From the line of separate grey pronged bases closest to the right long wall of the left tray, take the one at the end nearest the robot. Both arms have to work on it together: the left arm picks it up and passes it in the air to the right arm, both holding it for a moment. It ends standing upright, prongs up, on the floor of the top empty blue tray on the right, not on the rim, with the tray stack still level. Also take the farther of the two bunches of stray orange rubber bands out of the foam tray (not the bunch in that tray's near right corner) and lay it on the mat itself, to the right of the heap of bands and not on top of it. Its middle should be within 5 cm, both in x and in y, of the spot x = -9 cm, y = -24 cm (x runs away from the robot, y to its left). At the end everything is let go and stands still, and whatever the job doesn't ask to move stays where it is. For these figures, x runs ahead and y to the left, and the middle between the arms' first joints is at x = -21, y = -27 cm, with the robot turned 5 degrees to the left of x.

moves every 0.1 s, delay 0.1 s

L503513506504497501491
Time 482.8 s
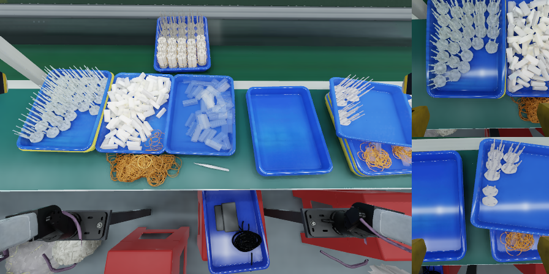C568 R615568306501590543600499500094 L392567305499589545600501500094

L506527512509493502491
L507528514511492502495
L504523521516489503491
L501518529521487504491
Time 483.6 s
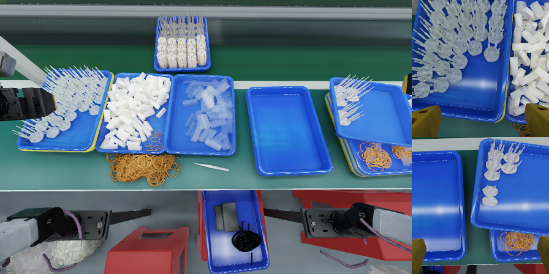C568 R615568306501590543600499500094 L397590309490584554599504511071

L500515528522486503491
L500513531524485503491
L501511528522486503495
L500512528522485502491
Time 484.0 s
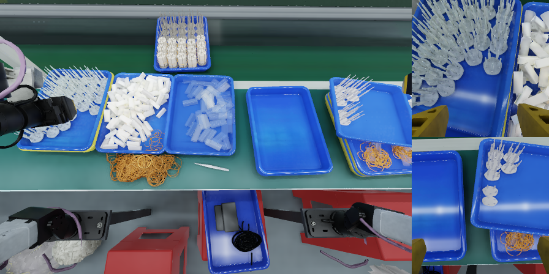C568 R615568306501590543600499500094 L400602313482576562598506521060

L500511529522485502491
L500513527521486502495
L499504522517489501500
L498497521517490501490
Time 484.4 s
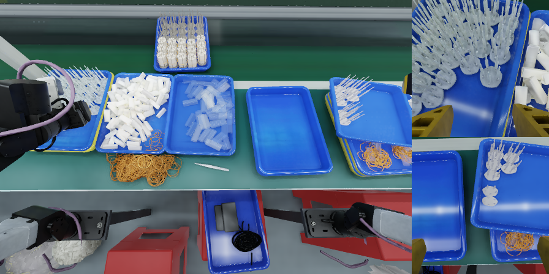C568 R615568306501590543600499500094 L401612318474568568595507530051

L498494519517491501490
L500500516514492501495
L499503512511492501500
L499500512511493501500
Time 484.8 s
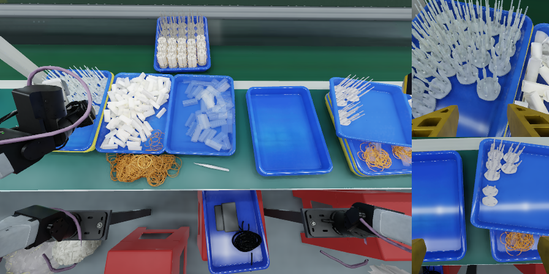C568 R615568306501590543600499500094 L402614322469561573593505536042

L499498510511493500500
L499499509510494500500
L499499508509494500500
L499500508508495501500
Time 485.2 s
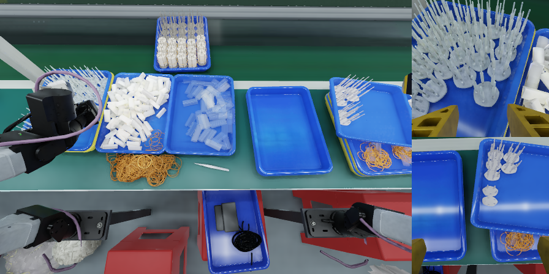C568 R615568306501590543600499500094 L402617324466557575592503540042

L499498507507496501500
L498495505506496500500
L498494504505497500500
L498494503504497500500
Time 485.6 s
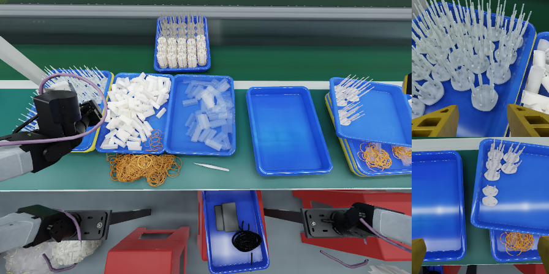C568 R615568306501590543600499500094 L402618325464554576591502542042

L498495502504497500500
L498495502504497500500
L499496502503498500500
L499498501
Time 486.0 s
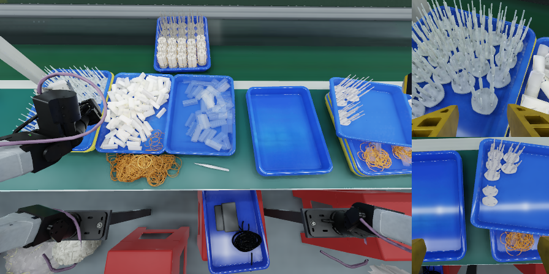C568 R615568306501590543600499500094 L402617325463552577590501543042

hold
hold
hold
hold
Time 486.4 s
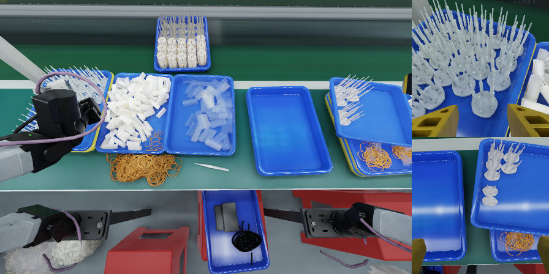C568 R615568306501590543600499500094 L402616326462551577590500544042

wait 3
L498506506
L495510512
L494512516499500501500
L496505514
L497498515
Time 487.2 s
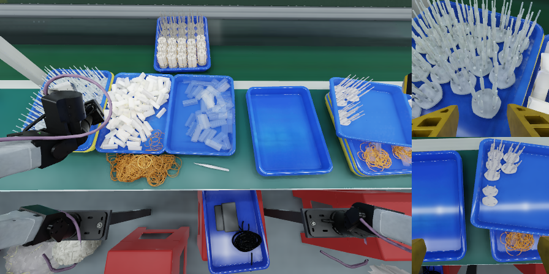C568 R615568306501590543600499500094 L401622327460554575589503545042

L498494517504502499500
L497494518504502499500
L498495518503502499500
L499494518503502499500
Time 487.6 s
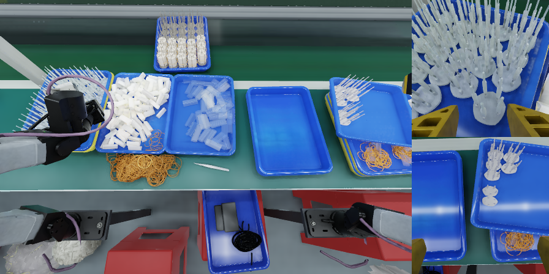C568 R615568306501590543600499500094 L399624329460553574589504546042

L499493518503502498500
L499494517503502499500
L499493514503502499500
L501492512503502499500
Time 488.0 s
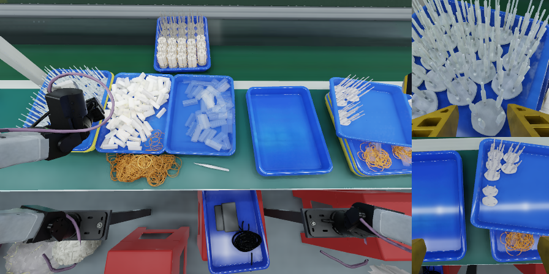C568 R615568306501590543600499500094 L398625331460553574589503546042

L501491510503502499500
L501491510503502499500
L501492509502502499500
L501492509502502499500
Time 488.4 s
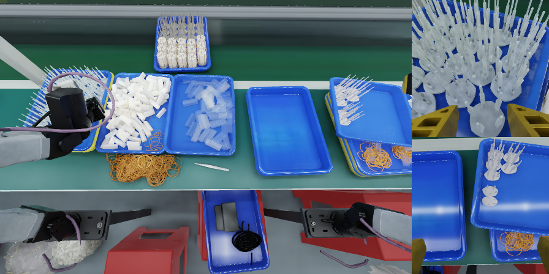C568 R615568306501590543600499500094 L398624332460553575589503546042

L501493507
L501496504
L501499502
hold
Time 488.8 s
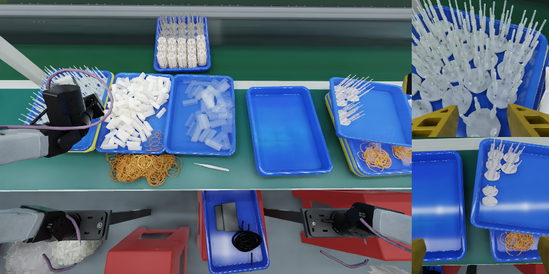C568 R615568306501590543600499500094 L399623334462552576590501544042

hold
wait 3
L499500500500500500495
L499500500500500500495
L499500500500500500492
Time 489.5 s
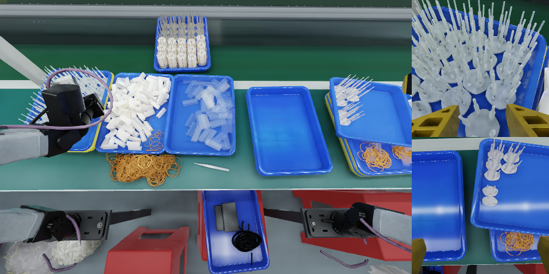C568 R615568306501590543600499500094 L399623334462552577590501544039

L500500500500500500492
L501500500500500500492
L501500500500500500492
L500500500500500500492
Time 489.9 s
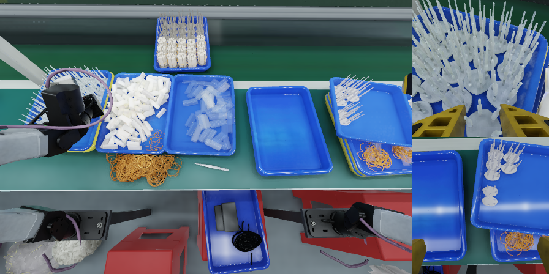C568 R615568306501590543600499500094 L399623334462552577590501544028

L500500500500500500492
L500500500500500500495
L501500500500500500495
L500500500500500500506
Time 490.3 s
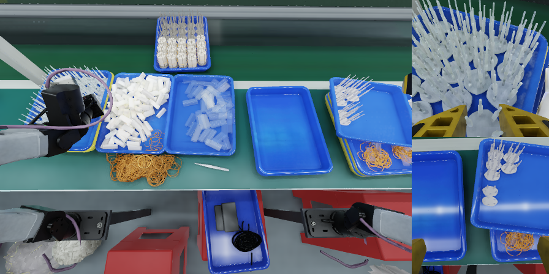C568 R615568306501590543600499500094 L399623334462552577590501544027

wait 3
R485504501502493502500 L500487497
R470509502504486505500 L501473495
R471508502504487505500 L501472495
R464505503507483507494 L501464494500506500500
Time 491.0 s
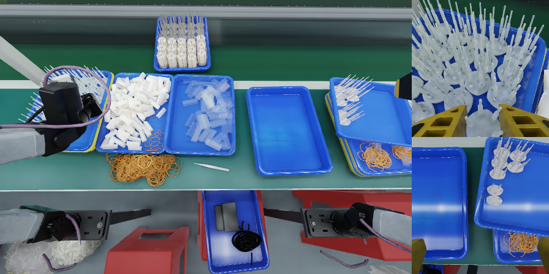C568 R611571305497590543600501505094 L399619334462551577590501544027

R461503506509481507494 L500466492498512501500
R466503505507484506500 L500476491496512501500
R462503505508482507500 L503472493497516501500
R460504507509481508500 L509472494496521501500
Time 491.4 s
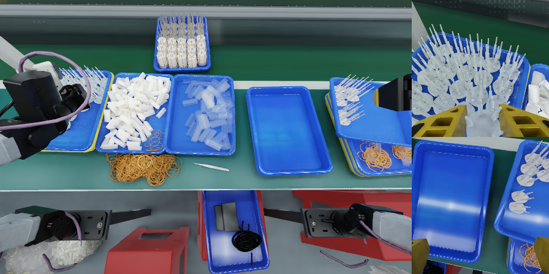C568 R601574306485588545598506520089 L398607334468549581593499537027

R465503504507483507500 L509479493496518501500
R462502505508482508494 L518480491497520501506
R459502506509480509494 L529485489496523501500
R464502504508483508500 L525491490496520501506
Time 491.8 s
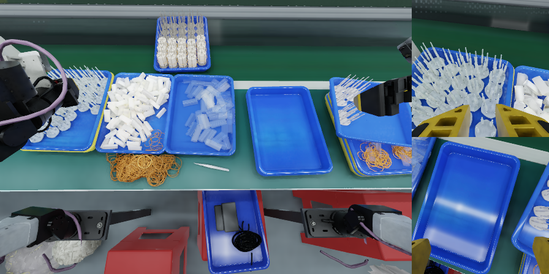C568 R591577307472585545593511536085 L400599333482549585598500521021

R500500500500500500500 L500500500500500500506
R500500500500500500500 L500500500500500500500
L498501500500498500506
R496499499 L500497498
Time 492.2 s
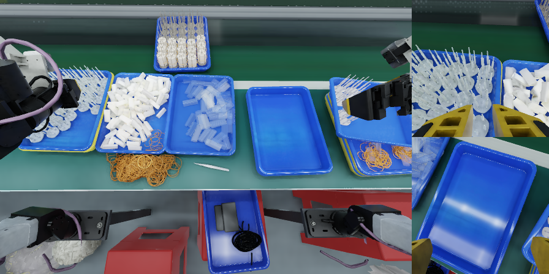C568 R588579307468584544590513542083 L403598332488551585599501513016

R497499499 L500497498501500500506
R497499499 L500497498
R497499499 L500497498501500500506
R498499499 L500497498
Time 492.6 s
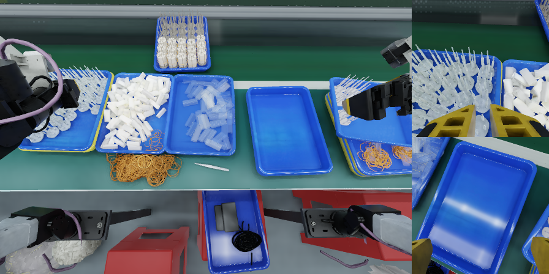C568 R588579307468584544590513542083 L403598332488551585599501513011

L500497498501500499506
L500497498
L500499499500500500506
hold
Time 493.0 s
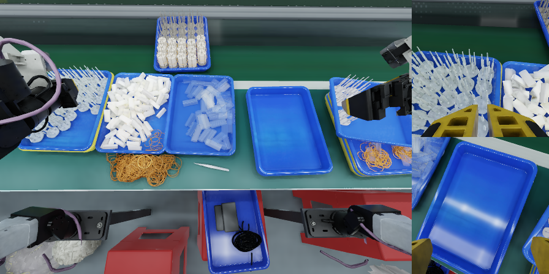C568 R587579307468584544590513542083 L403597332488550586599500513007

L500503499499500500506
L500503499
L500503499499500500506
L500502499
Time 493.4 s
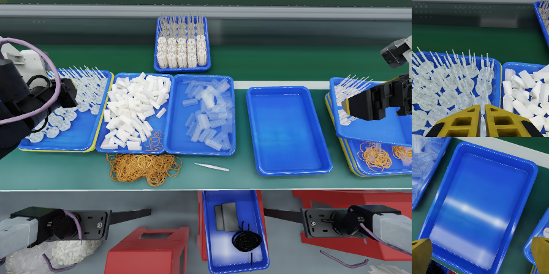C568 R587579307467584544590513542083 L403597332488550586599500513003

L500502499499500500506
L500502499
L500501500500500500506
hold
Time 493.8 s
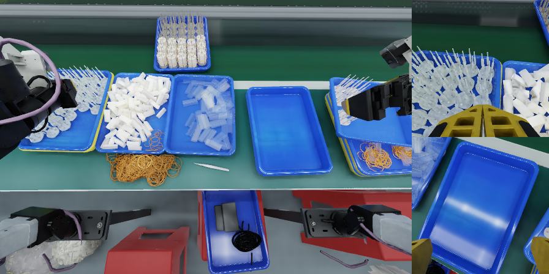C568 R587579306467584544590513542083 L403597332488550586599501513000

hold
L500513496500495500514
L500526493500490499514
L499524493500490499510
L498523495501488499515
L496516498503487499515
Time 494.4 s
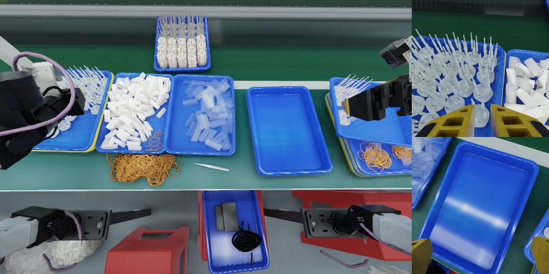C568 R587579306467584543590513542083 L404605329484553583598501519017

L496518497503487500508
L496513498503490500500
L495510498503490500515
L496507499503491500515
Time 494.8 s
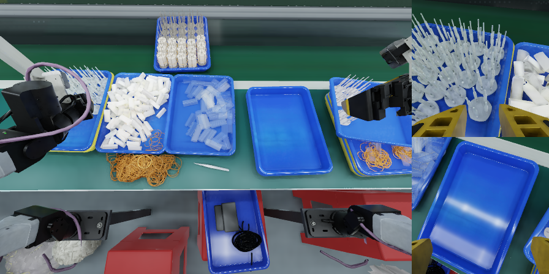C568 R587579306467584543590513542083 L403610328476553581596501527031

L498509498503492500508
L498511497502492500500
L497511497501492500500
L497510498502493500500
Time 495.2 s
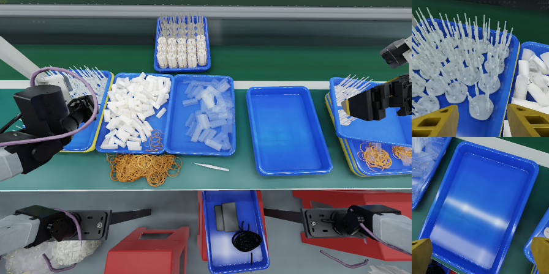C568 R587579306467584543590513542083 L403613327472552581595501532042

L497510498502493500500
L497509498501494500500
L498505499501495500500
L498502499501496500500
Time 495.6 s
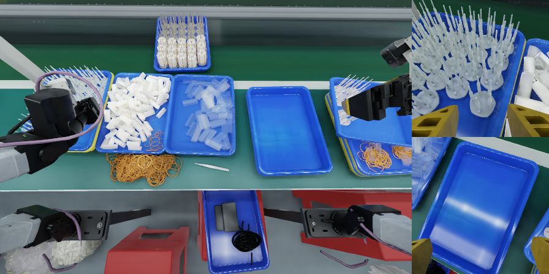C568 R587579306467584544590513542083 L403615326469552579593501537042

L498501500502497500500
hold
L499502500
L499502499
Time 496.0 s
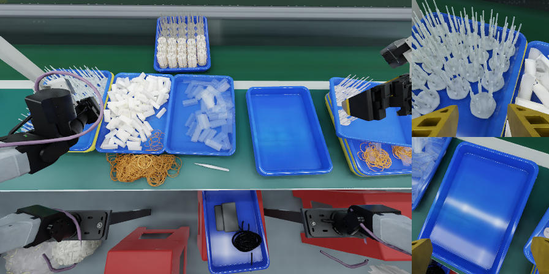C568 R587579306467584544590513542083 L403615327467551579592500538042

L499502499
hold
hold
hold
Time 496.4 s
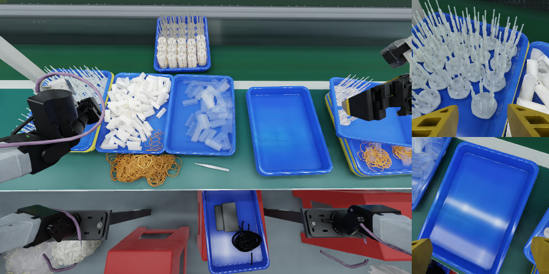C568 R587579306467584544590513542083 L403615326466551579592500539042

hold
L497507506499503501500
L494511511499505501500
L494514514498507501500
L496508511499506500500
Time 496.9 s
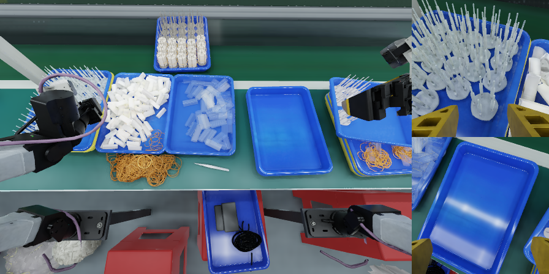C568 R587579306467584544590513542083 L402618328466552579592501539042

L500502513501506500500
L502500513502505499500
L500502513501504499500
L499501513501503499500
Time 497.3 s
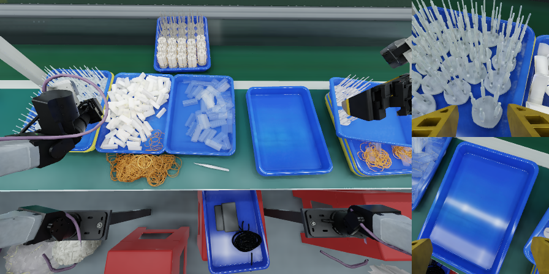C568 R587579306467584544590513542083 L400622330468552579593502536042

L499498514502503499500
L499496515502503500500
L499495516503503500500
L500492515503503499500
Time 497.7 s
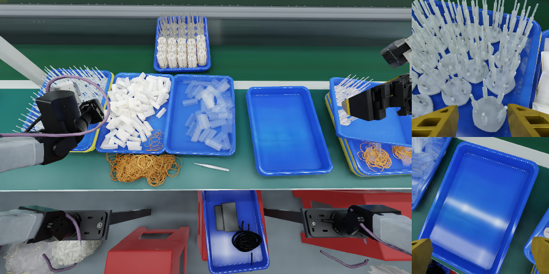C568 R587579306467584544590513542083 L399624331468554578593502536042

L501491513503503499500
L502490511503503499500
L502490510503503499500
L502491509502503499500
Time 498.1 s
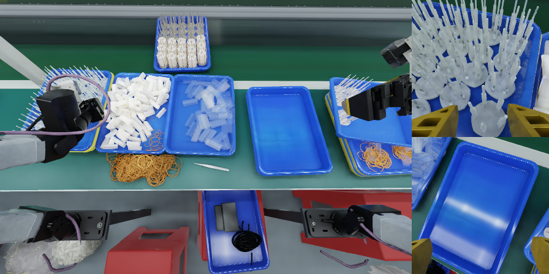C568 R587579306467584544590513542083 L399624332469553579593502536042

L501492509502503500500
L501493507
L501496504
L501499502
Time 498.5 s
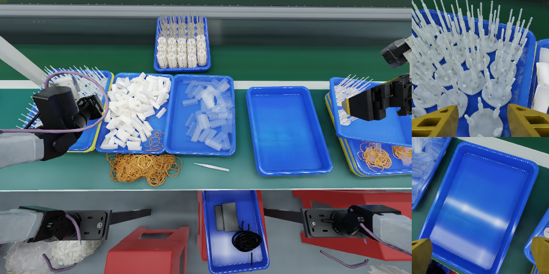C568 R587579306467584544590513542083 L399623334470552580594501534042

hold
hold
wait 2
L499500500500499500495
L499500500500499500495
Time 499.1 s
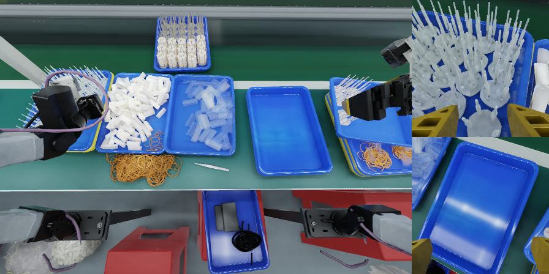C568 R587579306467584544590513542083 L400622335471552581594501533042

L499500500500499499490
L499500499500499500490
L499501499500499500490
L500501499500500500490
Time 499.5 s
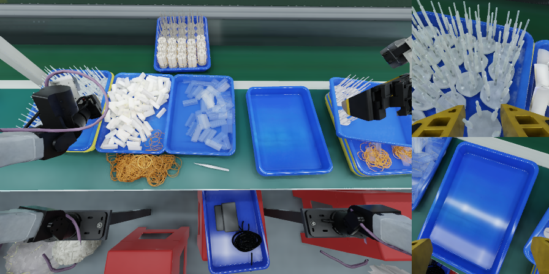C568 R587579306467584544590513542083 L400622335471552581594501533029

L500501499500500500490
L500501499500500500490
L500500499500500500495
L500501499500500500495
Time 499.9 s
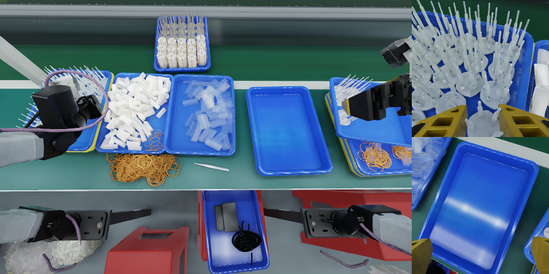C568 R587579306467584544590513542083 L400622335471551581594501533026

L500501499500500500495
L500501499500500500505
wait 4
L500501499
L500501499
L500501498
L500501498
L500501499
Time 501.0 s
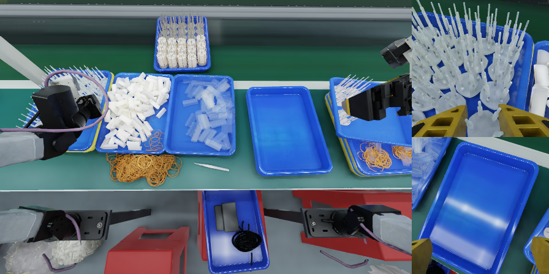C568 R587579306467584544590513542083 L400622335471551581594501533026

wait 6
L500497499
L500495498
L500493498
L500490498
L500488498
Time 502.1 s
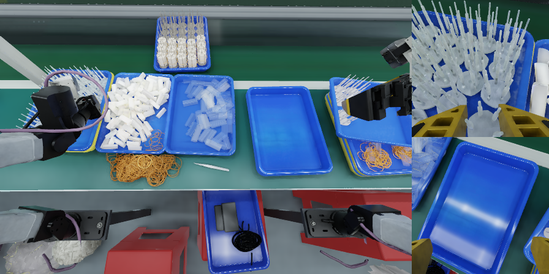C568 R587579306467584544590513542083 L400622334471552580594501533026

L500487499
L500486500
L500485501
L500485502
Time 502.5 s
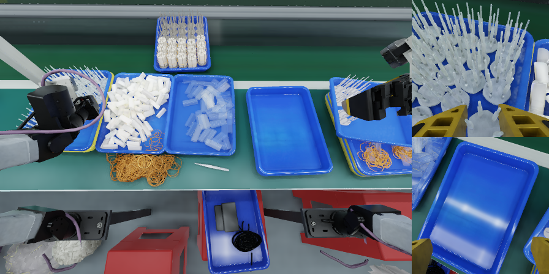C568 R587579306467584544590513542083 L399621333471553580594502533026

L501483503
L501481504
L501480504
L501483504
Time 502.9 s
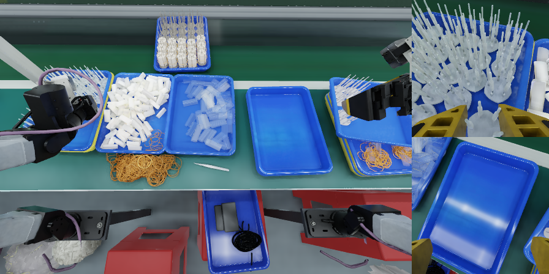C568 R587579306467584544590513542083 L399619332471553579594502533026

L501486505
L501488505
L501488505
L501488506
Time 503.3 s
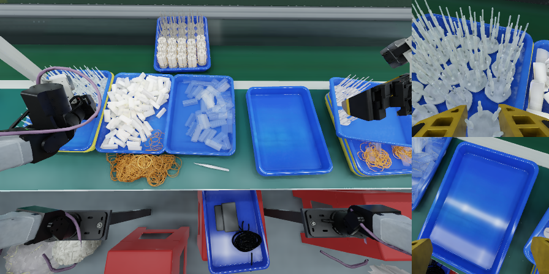C568 R587579306467584544590513542083 L399618332471553579594502533026

L501488505
L501492503
L500497501
hold
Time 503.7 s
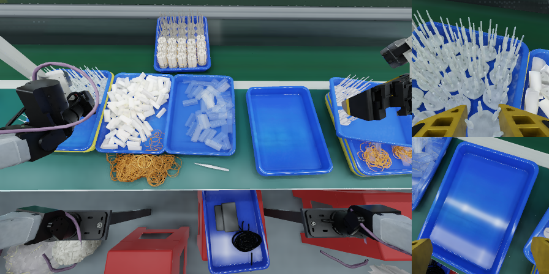C568 R587579306467584544590513542083 L399615333471551581594501533026

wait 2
R488503501502495502500 L501486499500506500500
R476506501503489504500 L502471498500512500500
R474507501503488505500 L502466498500513500500
R468511501504485506494 L509463498500519500500
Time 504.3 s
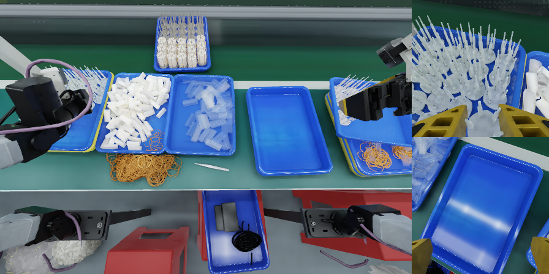C568 R584579307464582544587514547083 L399609333474550582595500530026

R464512503505483507494 L517470495496524501500
R470510502504485506500 L516486493494521501500
R469508503505485507500 L527491491495522501500
R466509504506484507500 L539498489495524501500
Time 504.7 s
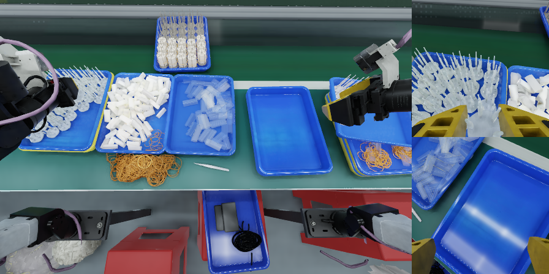C568 R575582307454579540579517559078 L401597333487548587599499515026

R469511503504485506500 L536501490495521501500
R469511503504485506495 L542499490497522501500
R470511505504485507495 L545499491499522501500
R469514503504485506500 L547499490499521500500
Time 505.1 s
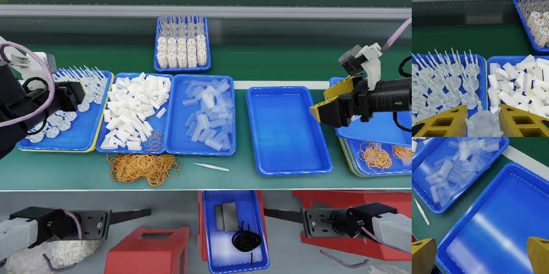C568 R567583307444574538570517569074 L410596330502552586600500498026

R467515503503484506500 L548499490500522500500
R466514503504483507500 L548499489500521500500
R467513503504484507500 L546499489500520500500
R467514502504484507495 L547498489500521500500
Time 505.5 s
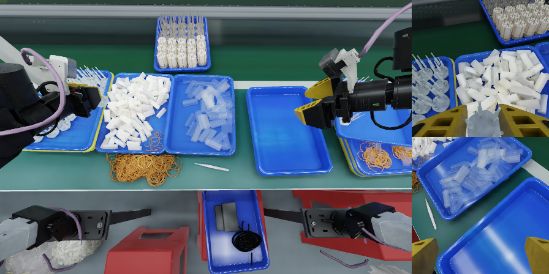C568 R558585308435569532558518579073 L424596327519552583598500478026

R466513501504483507495 L547497489501521500500
R467513501504484507500 L545497490501521500500
R467514501504483507500 L547498490501521500500
R467514500504483507500 L549500490500522500500
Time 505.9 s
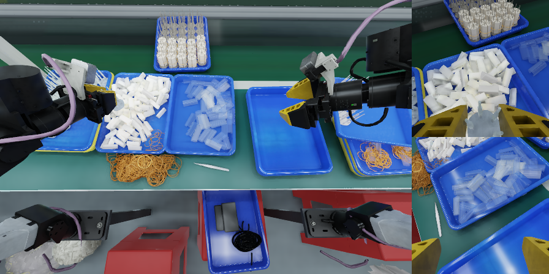C568 R549587308427564525545518587068 L437596323534552578592500461026

R468513500504484506500 L547499490500521500500
R468514499504483507495 L548499490501521500500
R467513498504483507495 L549498489501521499500
R469513499504484507500 L547499490501521499500
